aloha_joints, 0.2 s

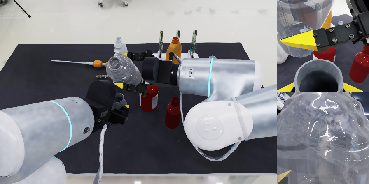R joints 4 -59 23 116 -21 111 -84, 607 60 238, 35 92 -18, 79 -18 59, 72. L joints -34 -49 41 132 18 126 13, 522 70 175, 67 -43 -61, -55 -84 0, 47. Camera 116 19 689, 67 -2 -75, -5 -100 -2
[-0.598, -0.851, 0.714, 2.300, 0.306, 2.198, 0.230, 0.56, 0.064, -1.024, 0.397, 2.023, -0.364, 1.936, -1.467, 0.86]

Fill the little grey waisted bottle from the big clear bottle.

[-0.546, -0.909, 0.709, 2.288, 0.328, 2.260, 0.219, 0.03, 0.068, -0.978, 0.453, 2.012, -0.287, 1.834, -1.313, 0.37]
